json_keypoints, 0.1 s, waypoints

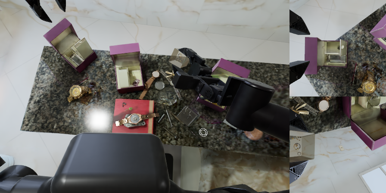R 484 -147 101, 74 43 -51, 65 -27 71, 59. L 546 304 234, 0 1 -100, -80 60 1, 55. Camera 113 -52 761, 29 4 -96, 9 -100 -1
{"right": {"points": [394.9, -198.7, 162.8, 457.9, -135.9, 72.9, 509.6, -157.4, 129.3]}, "left": {"points": [546.0, 303.0, 353.8, 515.4, 326.3, 234.0, 575.8, 281.4, 233.5]}}

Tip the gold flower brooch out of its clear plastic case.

{"right": {"points": [385.2, -204.2, 161.1, 442.8, -132.8, 75.5, 494.4, -157.0, 121.1]}, "left": {"points": [544.8, 302.3, 353.4, 514.6, 326.1, 233.5, 575.6, 280.0, 233.4]}}
